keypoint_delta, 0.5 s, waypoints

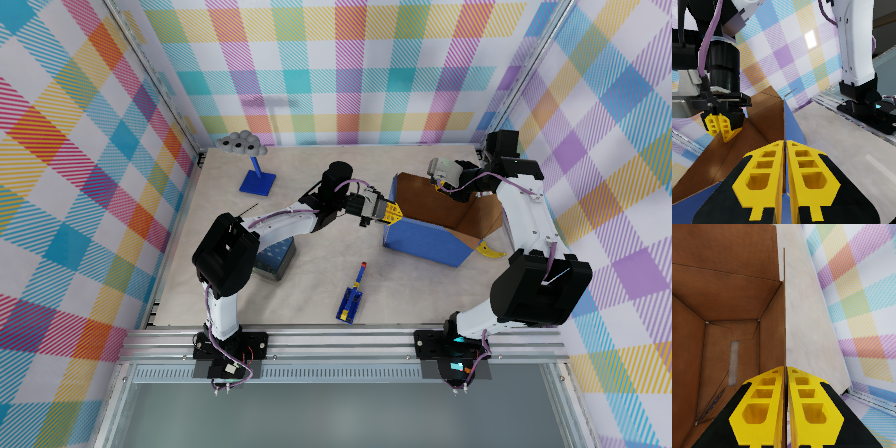R 279 627 496, -43 74 51, 29 -42 86, 3. L 147 615 384, 96 11 -25, -27 43 -86, 3. Camera 850, -1 86 51, 100 2 0

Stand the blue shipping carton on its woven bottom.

R503496514494508475492517470 L488537508496461481490452464
